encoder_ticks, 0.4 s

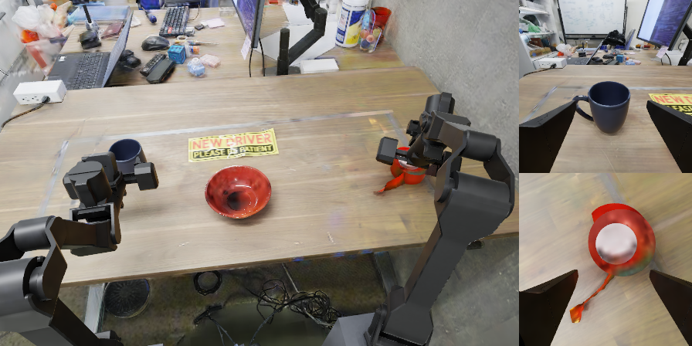R joints -28 110 77 -33 0 1, 395 -457 65, 36 -19 -91, -47 -88 0, 86. L joints 3 95 33 48 1 0, 444 271 135, 97 4 -24, 4 -100 0, 86. Camera -120 15 723, 64 -9 -76, -14 -99 0
1734,3300,2928,1668,2053,2055,86,2082,3129,2422,2599,2054,2052,86

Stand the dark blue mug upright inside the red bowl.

1734,3300,2928,1668,2053,2055,86,2082,3202,2434,2659,2052,2053,86
